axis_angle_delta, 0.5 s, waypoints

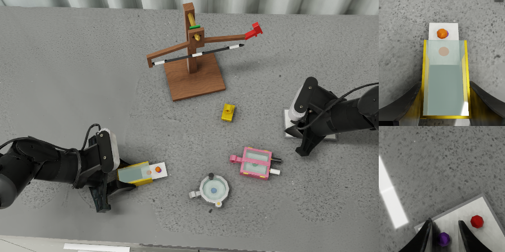R 372 -186 18, 26 47 -85, 89 -46 1, 22. L 240 175 20, 18 -59 -79, -95 -30 1, 40. Camera -1 -5 715, 46 7 -88, 6 -100 -4

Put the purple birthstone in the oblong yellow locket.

right position: 0.0 0.1 0.0; rotation: 0.06 0.96 -0.26 0.4; gripper: 0.0
left position: 0.0 0.0 0.0; gripper: 0.0
